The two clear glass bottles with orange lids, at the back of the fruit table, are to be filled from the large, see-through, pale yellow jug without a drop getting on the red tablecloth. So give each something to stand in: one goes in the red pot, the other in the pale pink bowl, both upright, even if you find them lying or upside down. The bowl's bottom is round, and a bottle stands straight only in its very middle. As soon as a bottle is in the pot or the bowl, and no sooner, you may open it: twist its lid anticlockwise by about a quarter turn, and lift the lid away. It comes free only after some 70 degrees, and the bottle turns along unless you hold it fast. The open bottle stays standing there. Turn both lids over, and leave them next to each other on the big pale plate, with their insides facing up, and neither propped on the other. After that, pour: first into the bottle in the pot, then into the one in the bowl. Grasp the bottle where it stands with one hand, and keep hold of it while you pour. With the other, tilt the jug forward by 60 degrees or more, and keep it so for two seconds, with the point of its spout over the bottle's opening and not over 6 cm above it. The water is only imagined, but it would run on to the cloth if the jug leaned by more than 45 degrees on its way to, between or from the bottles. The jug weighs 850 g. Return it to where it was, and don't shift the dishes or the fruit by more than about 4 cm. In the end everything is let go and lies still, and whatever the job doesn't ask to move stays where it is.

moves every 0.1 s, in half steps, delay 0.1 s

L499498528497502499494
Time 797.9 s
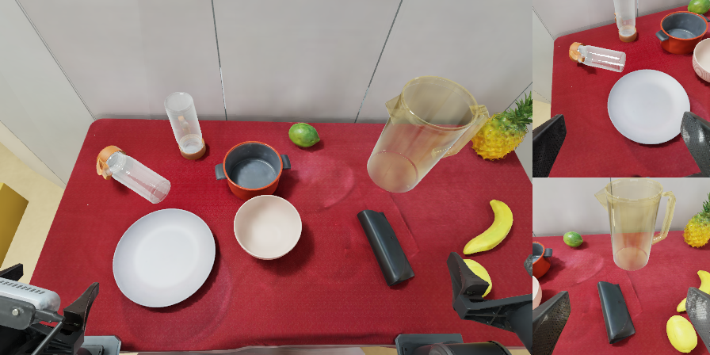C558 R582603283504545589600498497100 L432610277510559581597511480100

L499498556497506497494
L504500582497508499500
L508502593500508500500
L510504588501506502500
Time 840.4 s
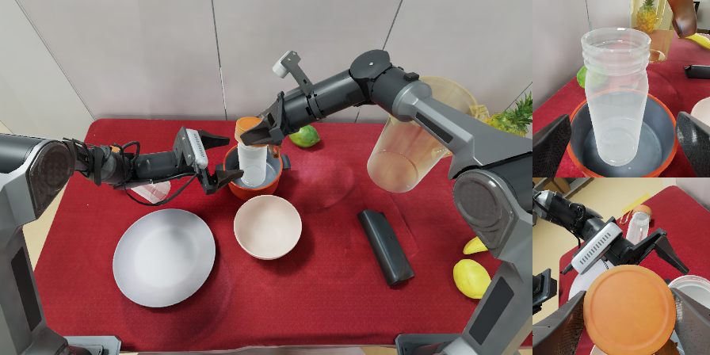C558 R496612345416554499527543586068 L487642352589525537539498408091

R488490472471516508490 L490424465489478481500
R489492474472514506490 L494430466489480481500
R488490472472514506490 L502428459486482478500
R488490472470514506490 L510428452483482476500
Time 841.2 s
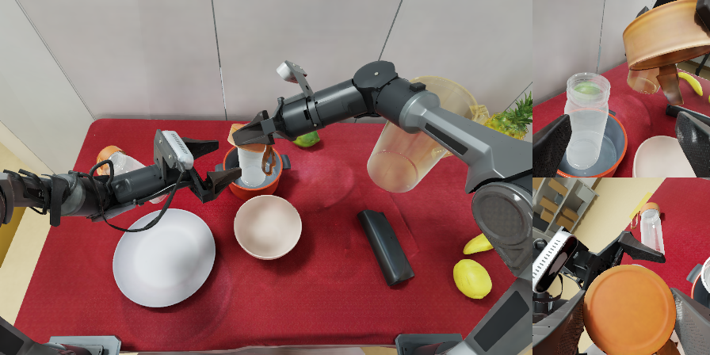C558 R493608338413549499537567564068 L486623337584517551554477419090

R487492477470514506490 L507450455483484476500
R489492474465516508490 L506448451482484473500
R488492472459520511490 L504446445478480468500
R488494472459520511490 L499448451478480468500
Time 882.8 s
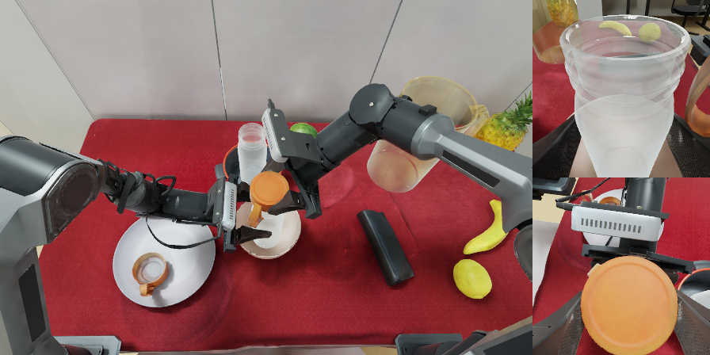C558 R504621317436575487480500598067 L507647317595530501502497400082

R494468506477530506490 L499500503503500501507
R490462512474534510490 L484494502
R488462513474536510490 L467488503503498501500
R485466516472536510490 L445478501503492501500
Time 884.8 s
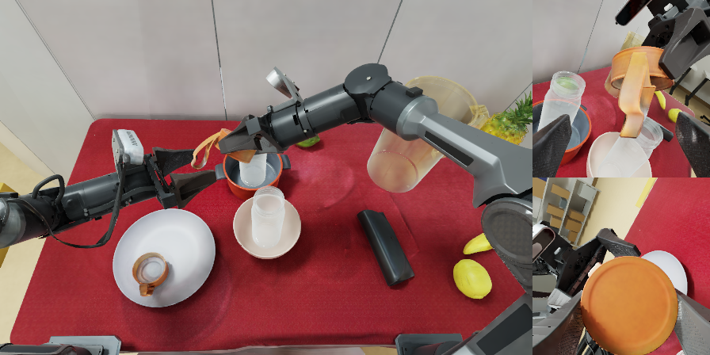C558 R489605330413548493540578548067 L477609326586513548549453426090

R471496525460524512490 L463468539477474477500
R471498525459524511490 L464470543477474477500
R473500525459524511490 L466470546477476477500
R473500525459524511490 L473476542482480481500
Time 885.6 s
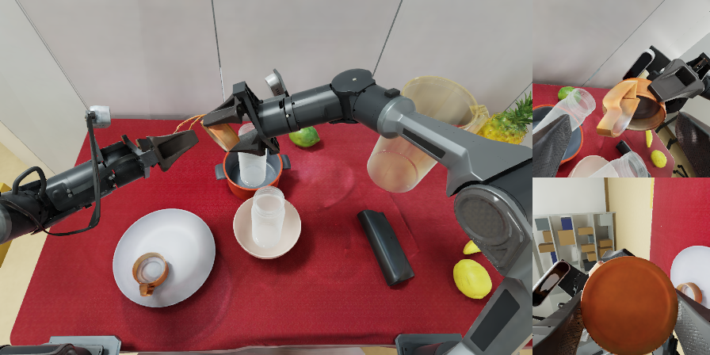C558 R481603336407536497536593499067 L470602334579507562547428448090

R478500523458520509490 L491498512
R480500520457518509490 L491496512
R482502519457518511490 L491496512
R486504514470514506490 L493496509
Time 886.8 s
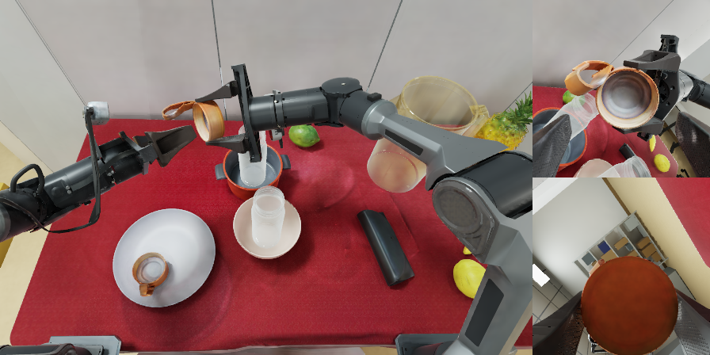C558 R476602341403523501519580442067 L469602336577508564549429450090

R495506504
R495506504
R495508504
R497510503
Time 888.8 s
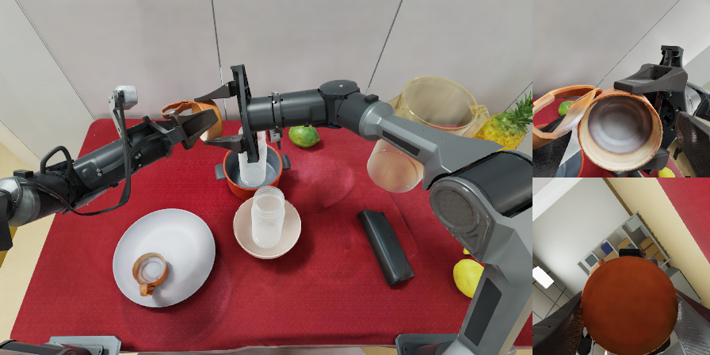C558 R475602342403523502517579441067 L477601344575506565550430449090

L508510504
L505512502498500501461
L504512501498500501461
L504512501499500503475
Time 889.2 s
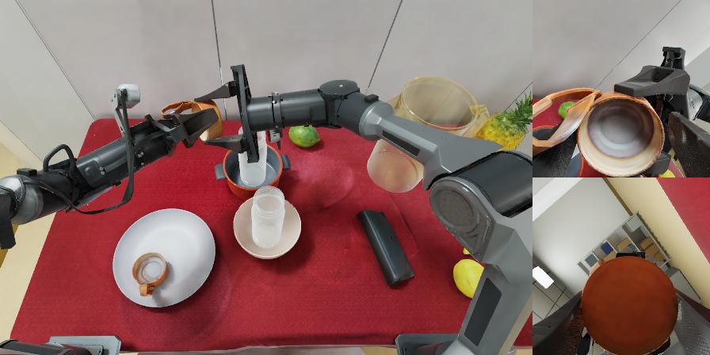C558 R475602342403522502517579441067 L478601344575506566550430450072

L508508497501502502485
L506508498500502500485
L506508498500502500485
R500500500499500498524 L506506498
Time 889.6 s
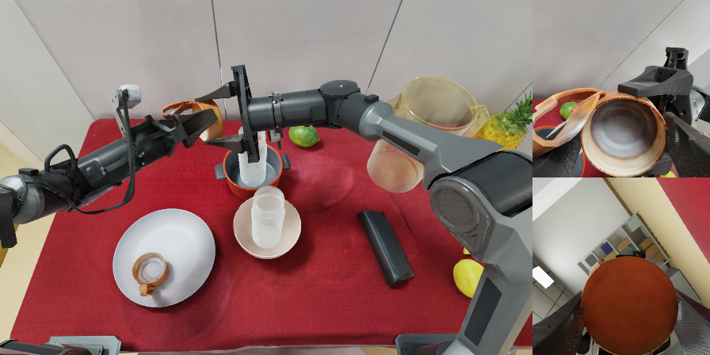C558 R475603342403523502517579441067 L478601345575507566551430450067

R499498498500500500524 L503504497
R499496498500500500517 L503502497
hold
R503498501
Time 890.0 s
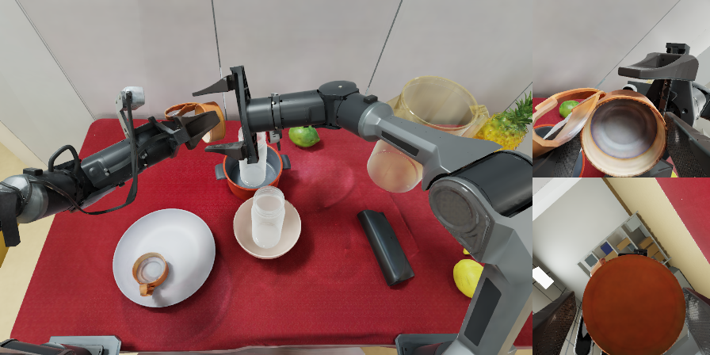C558 R475603341403523501517578440090 L479602344575507566550430449067

R503498501
R503498501
R503498501
hold
R524492502
R545488501
R566484500503500497500 L490502489498500501490
R580480497507500495500 L480506480497498503490
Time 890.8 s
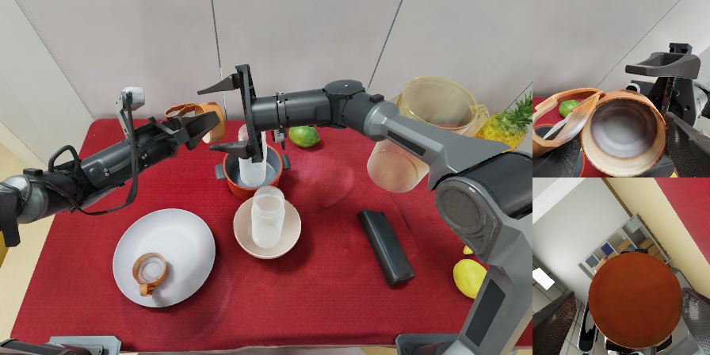C558 R478602342403523503517578440090 L479602344575507565550430450067

R578480491513498489460 L475528471496496512490
R574478486518498485460 L474546469494494519490
R564482490524500479468 L480568469491492529490
R558488496527504475487 L485584471490492536490
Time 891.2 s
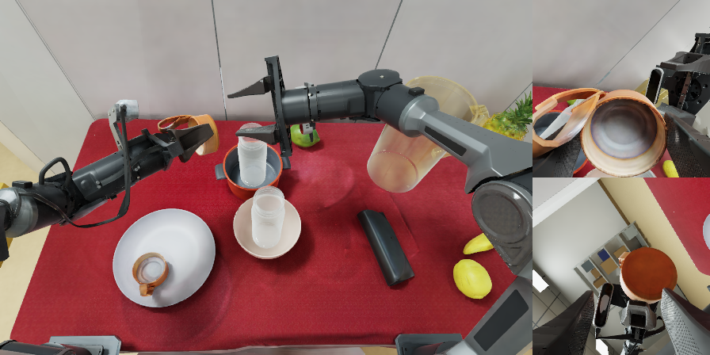C558 R491598342404528506521582446053 L475607339574513566555431453067

R544494499522504479500 L488572479491492533490
R548500508522508477500 L490570478491494533490
R554502514523512475500 L489572474490494536490
R548502515520510478500 L488560479492494531490
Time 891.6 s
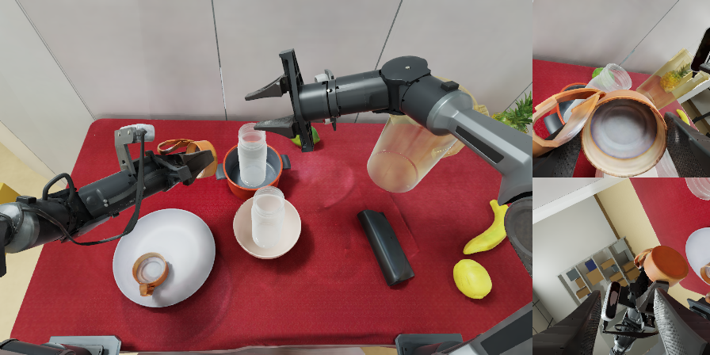C558 R498596342408538512530585457045 L473619335568530567567439459067

R557502518523512475500 L484566474489494534490
R565502521524514472500 L483570470488494536490
R553502517518512479500 L486552478491496529490
R561502522519516476500 L480552475491496533490
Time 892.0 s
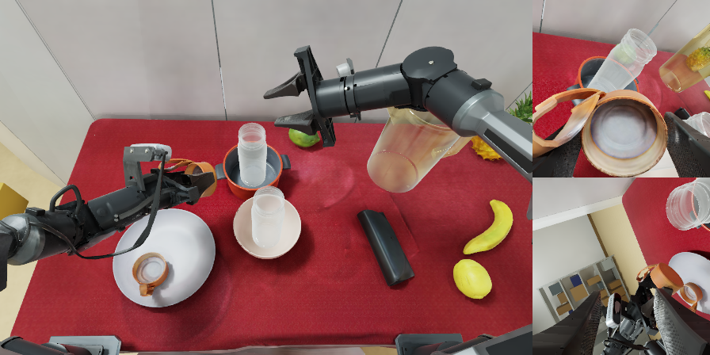C558 R507595343415548522539585466045 L472630330560545566578449464067

R571504525522518473500 L478554474490496536490
R587504528524522468500 L473562467485496541490
R594502532526522467500 L470566464482496545490
R570504524519516476500 L475548473486498533490
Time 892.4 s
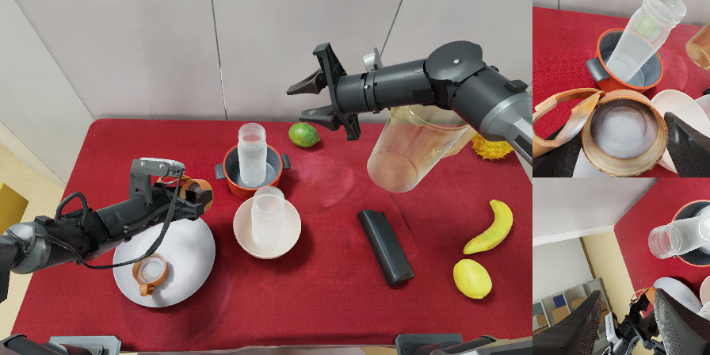C558 R518595347425556536548583472045 L469639325549560563587462467067

R570504524517516477500 L477538477486498531490
R577504523518518474500 L477534477484498531490
R567502520515516477500 L481526482487500528490
R574502522517518477500 L480524486487500528490
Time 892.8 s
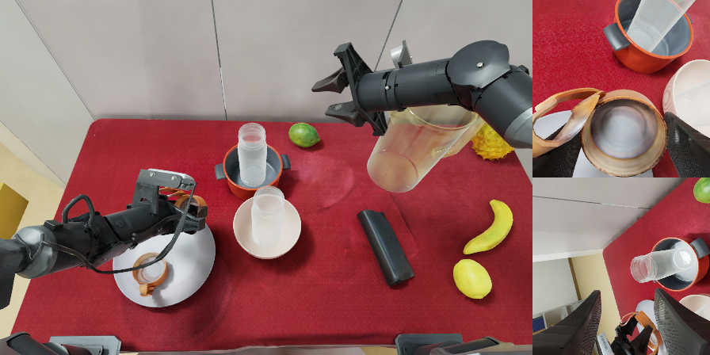C558 R529595350436561547557579475045 L465646321537573558592475471067

R581502524516520475500 L480522486485502529490
R573502520515518477500 L483520489484502525490
R578500521516518475500 L482522485482502526490
R584500521518518474500 L481524483477504525490
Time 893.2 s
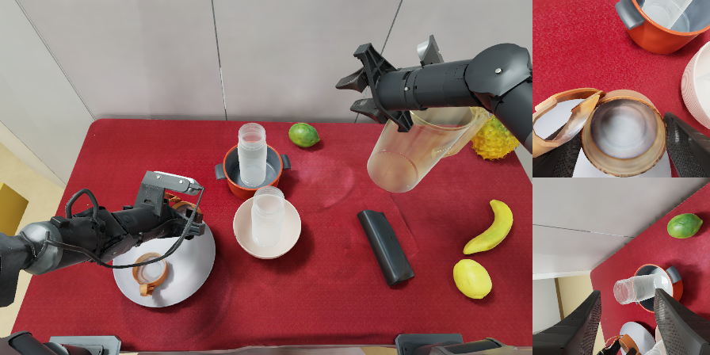C558 R540595353449564558564573476045 L462649319527581552595486471067

R577500519515516477500 L484522485478504523490
R583498519515518476500 L483522483477506523490
R587498517516518473500 L481522482474508522490
R582498515516518475500 L481520483477508519490
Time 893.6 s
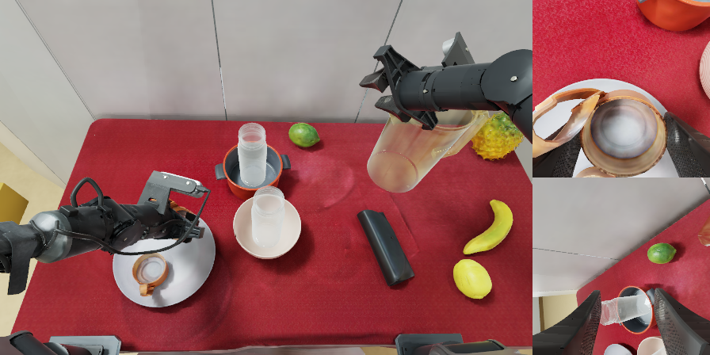C558 R552595355462564566570567475045 L459652317518589542595494470067

R586496514516518473500 L481520482475510518490
R590496514516518473500 L479520482472510517490
R583494512514518474500 L479516484474510516490
R587494511513518472500 L484512486479508512490
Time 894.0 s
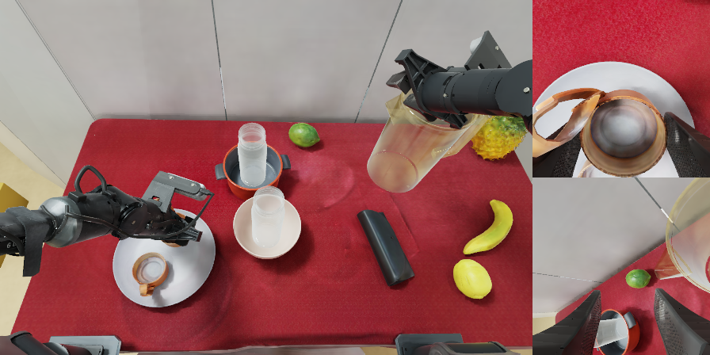C558 R565595357477564574576559473045 L457655314512595530594499465067

R590494508515518471500 L487510488484506508490
R585494505514516474500 L490508491487502505490
R589494504513516472500 L494504494491502503490
R591492503513516470500 L496502495492500503490
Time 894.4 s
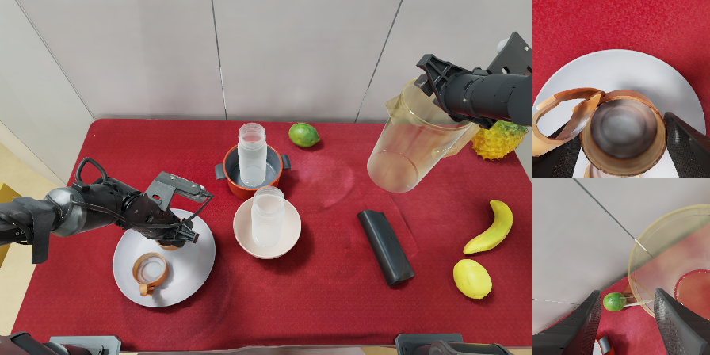C558 R578595357493561579581549469045 L455657313509597523593500463067

R585492501513514470500 L499500496494500502490
R587494500513514470500 L499502496
R591494499512514468500 L499502496
R582494498511512471500 L499502496
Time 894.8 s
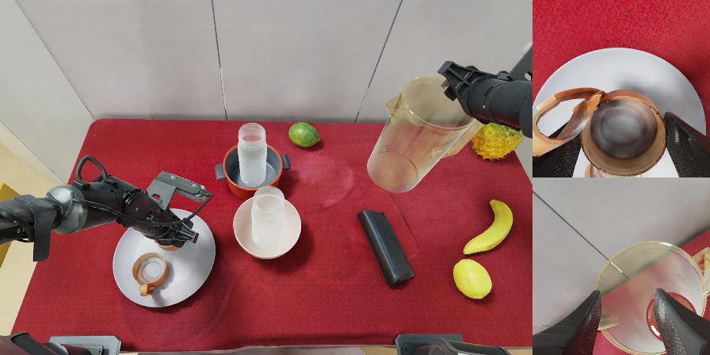C558 R591595357508557582585538465045 L455657313509597522593500463067

R583494495510510469500
R586492492511510466500
R578492493509508467500
R580498492509506465500
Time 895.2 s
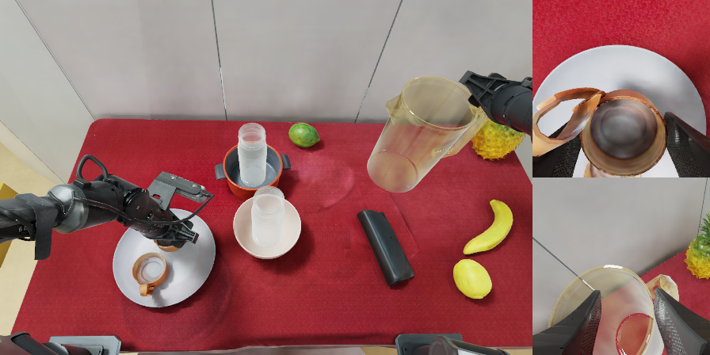C558 R605596356523551583588525460045 L454657313508598520593500463067

R582504492506504464500
R574506492506502468500
R572518493503498467500
R572532493500492464500
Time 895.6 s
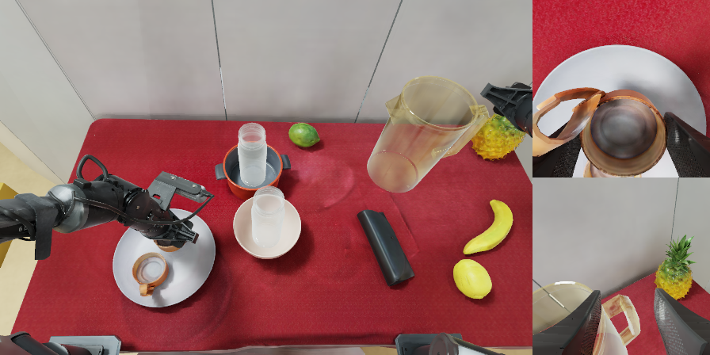C558 R618596353534543584590512458045 L454657313508598520593500463067

R560536495497492469500
R550552497494482472500
R542564498494476477500
R529560498494476483500
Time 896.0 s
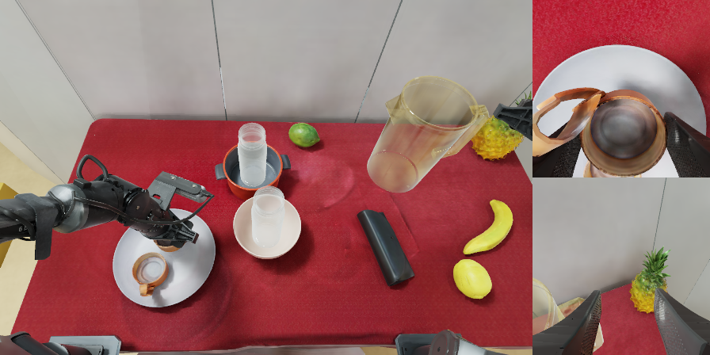C558 R629601351537538585592495461045 L454657313508598520593500463067

R511568500492470490500
R501576502494464494500
R485584501492456503500
R475582501492456507500
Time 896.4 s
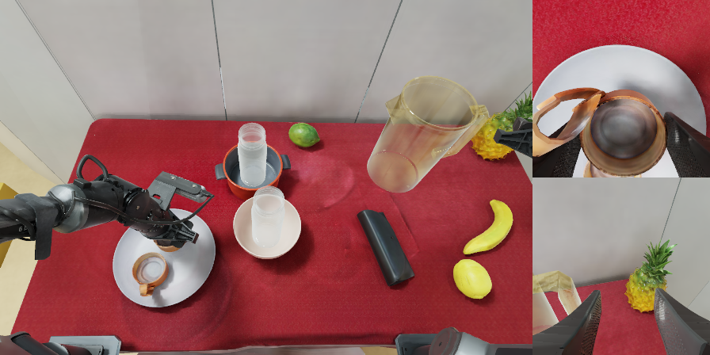C558 R632611351527538588596488476045 L454657313508598520593500463067

R475558501495466510500
R469546503497468510500
R472536504500470511500
R472532506500472511500
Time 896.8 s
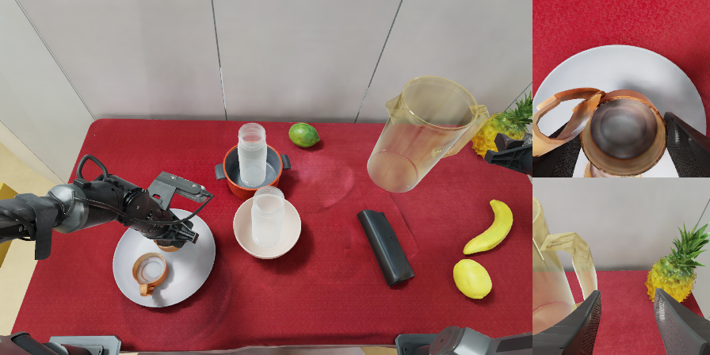C558 R628620351508541591599491496045 L454657313508598520593500463067

R474524505500474511500
R478518504499478509500
R480516503501480508500
R481514505501482508500
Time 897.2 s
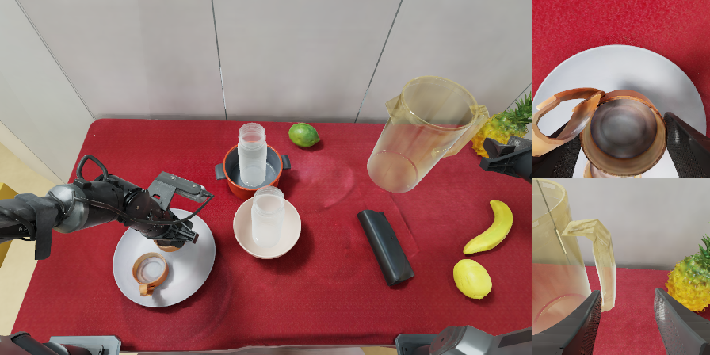C558 R625623351494542591599495509045 L454657313508598520593500463067

R482514504501482508500
R484512504500484506500
R486512503500484506500
R492510501500490506500
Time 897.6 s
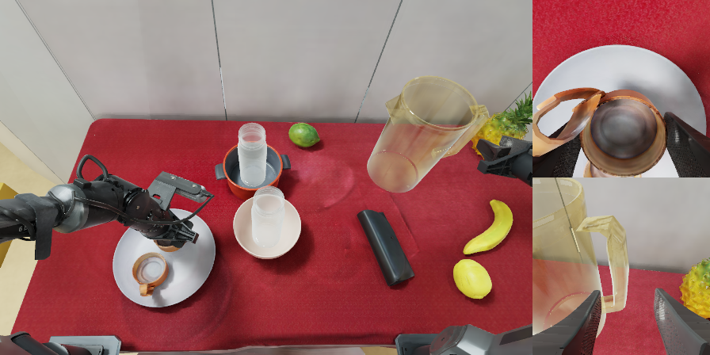C558 R622625352485541590598498518045 L454657313508598520593500463067

R496508499499494504500
R498506501
R500506500
R501506502
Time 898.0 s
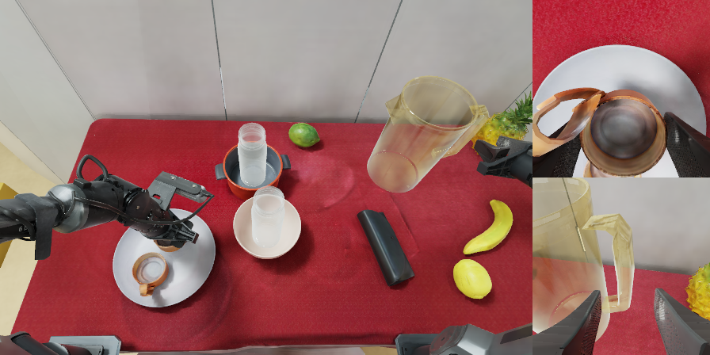C558 R621625352482540590598499520045 L454657313508598520593500463067

R500506500
R500504500
hold
hold
hold
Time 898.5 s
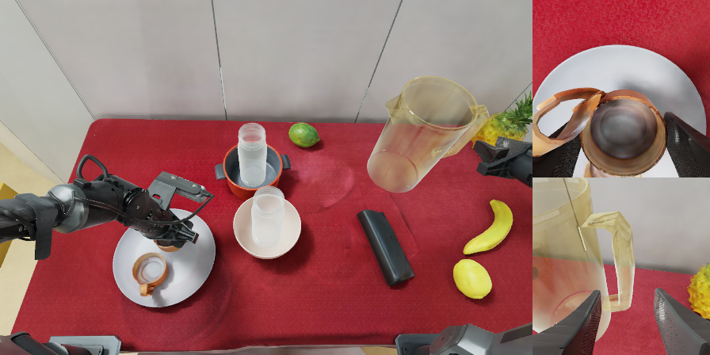C558 R621626352481540589598500521045 L454657313508598520593500463067

hold
R497506514 L501512504
R495510527 L502526506504500499490
R490518544 L503538509506502498490
R490520555 L503544509508502497490
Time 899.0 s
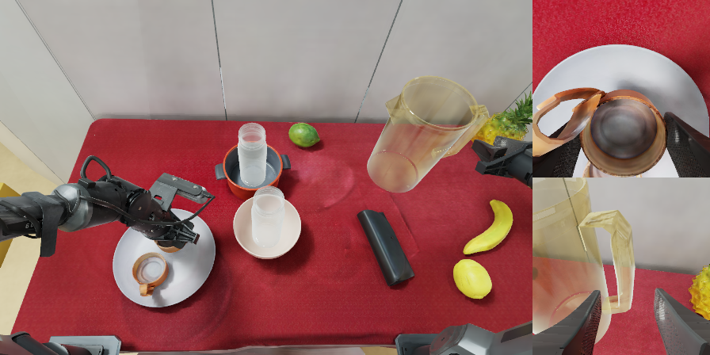C558 R621627354480540589598501522045 L455659313508598520593500463067

R490522555501504497500 L502540506
R493522551501506497500 L501532502
R494516543501506496500 L500522500
R498512535 L499514498
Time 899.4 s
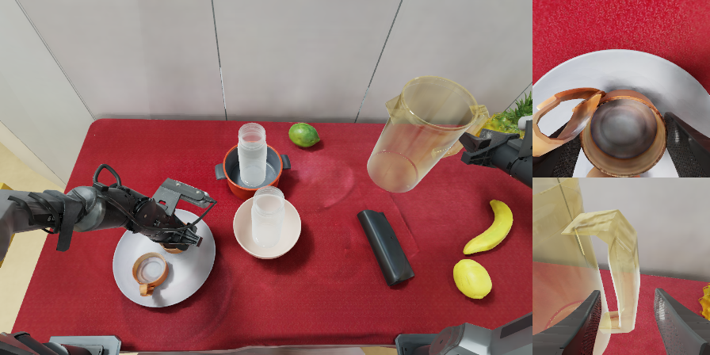C558 R618631362480540589598501521045 L455665314509597522593500462067

R500508523 L499508498
R501506515 L499506496
R501504508 L499504496502500499519
R500500506 L499504496502500499519
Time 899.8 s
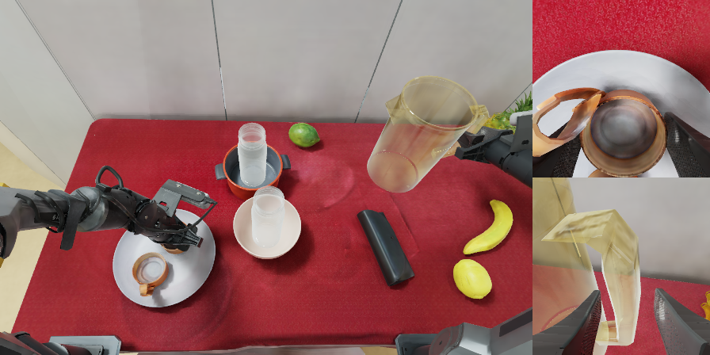C558 R618632366481540590598501520045 L455666314509597523593500462069

R502500506501502497460 L499502496500500500514
R501500504501502497460
R501500504499502498470 L497482499
R501502502499500498477 L498462501502500499500
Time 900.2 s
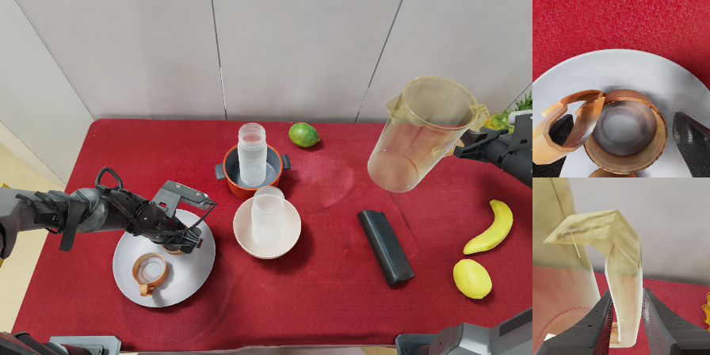C558 R618632366481540590598501520024 L455666314510597523593500462085

R502500499499500498478 L496440506508500499508
R502500499499500498478 L494424513514500497508
R503490501 L488430519524500496505
R503478501 L482442521530500494500
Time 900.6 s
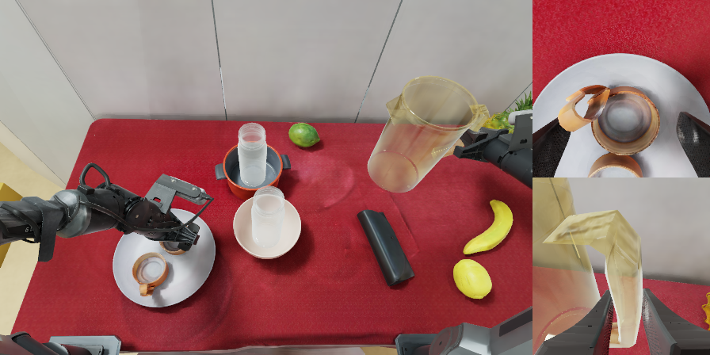C558 R618632366482540590598501520023 L455658315511595528592500462093

R503464501502500499490 L486460526535502492500
R500452500 L494468532538506488500
R496438501506500500490 L511466547544508486500
R494424502509498501490 L523460558548512485500
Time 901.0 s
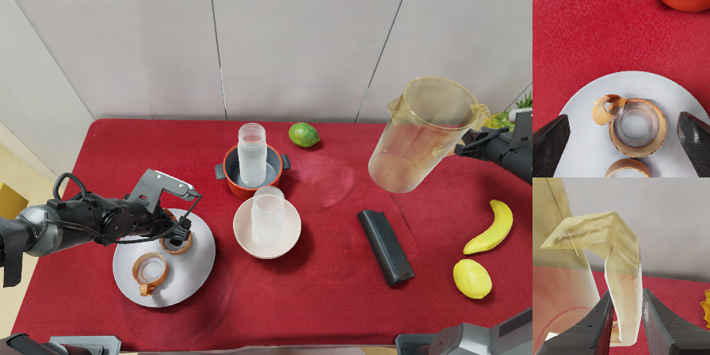C558 R618632366483543589598501518023 L452653319516589544592503461093

R493424505511498502490 L538462565547512483500
R493426505512498504490 L550466567544512482500
R494432506513498506490 L558472566541512483500
R492436507513498508490 L562474567537512485500
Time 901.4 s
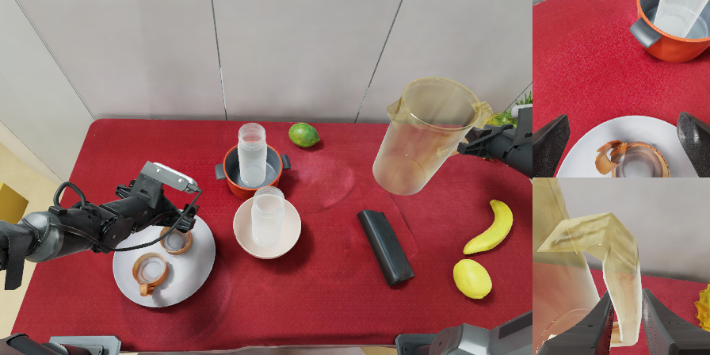C558 R619630366484545588598498519022 L458648329526574562590504457093

R492438507513498508490 L553478553529510487500
R492438507514498510490 L558474555529508485500
R492438507514498510490 L565472557532508482500
R492438507514498510490 L556476548526506484500
